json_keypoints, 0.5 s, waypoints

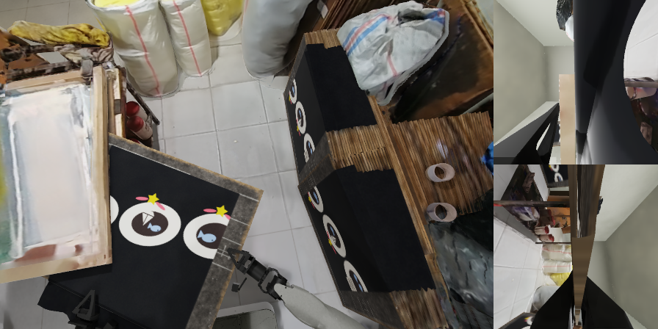R 494 -109 733, 70 71 -1, 1 1 100, 6. L 432 384 741, 94 -35 2, 2 0 -100, 45. Base. Camera 488 -197 1716, 32 -3 -95, -16 -99 -3
{"right": {"points": [409.9, -194.9, 734.6, 494.0, -109.5, 720.5, 494.2, -109.4, 746.2]}, "left": {"points": [319.7, 426.3, 739.3, 432.6, 384.2, 708.7, 431.5, 384.0, 773.6]}, "base": [0.0, 0.0, 0.000]}

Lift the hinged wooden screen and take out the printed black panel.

{"right": {"points": [409.7, -194.8, 734.5, 494.0, -109.4, 723.3, 494.1, -109.3, 743.3]}, "left": {"points": [324.8, 421.6, 733.8, 436.9, 379.1, 723.1, 437.0, 379.0, 743.1]}}
